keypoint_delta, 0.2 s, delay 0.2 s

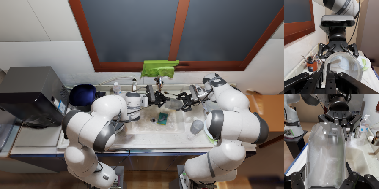R 234 1029 566, -89 44 -13, -15 0 99, 77. L 179 984 591, 96 23 15, 15 0 -99, 8. Camera 1277, 0 84 54, 100 0 0

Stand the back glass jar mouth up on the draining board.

R511495502501500488498500510 L498499499499499509502499493
